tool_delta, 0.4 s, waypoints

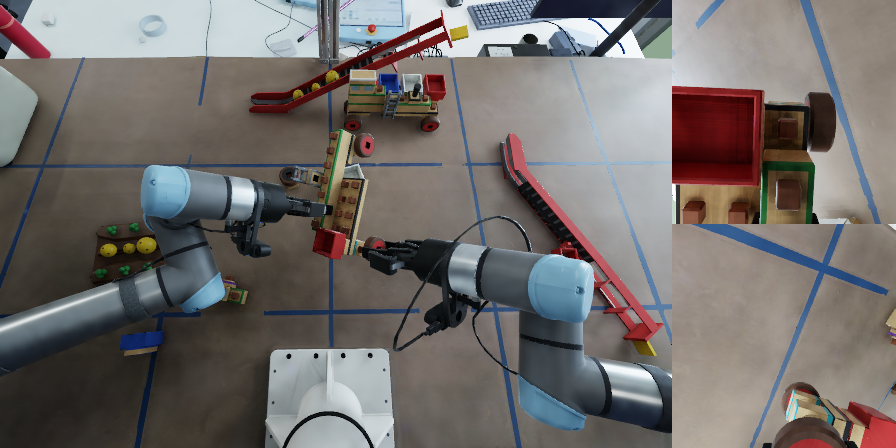R 86 549 131, -63 70 32, -77 -53 -36, 52. L -23 572 226, 74 65 16, -65 65 40, 32. Camera 699, 1 95 32, 100 -1 0

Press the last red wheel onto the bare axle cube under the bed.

R497501501500500500459 L498503501500499493468
